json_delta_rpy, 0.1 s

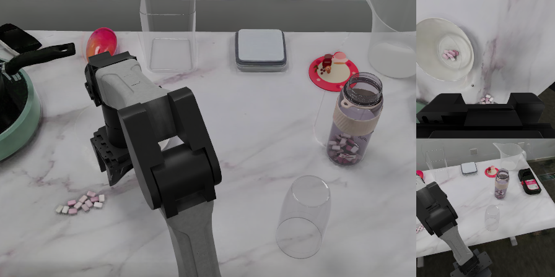R 348 90 62, 3 1 -100, -97 -23 -3, 34. Camera -285 103 941, 59 -19 -79, -31 -95 0

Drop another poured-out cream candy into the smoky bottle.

{"arm": {"position": {"x": 0.1, "y": 0.1, "z": -0.3}, "grip": 0.46}}
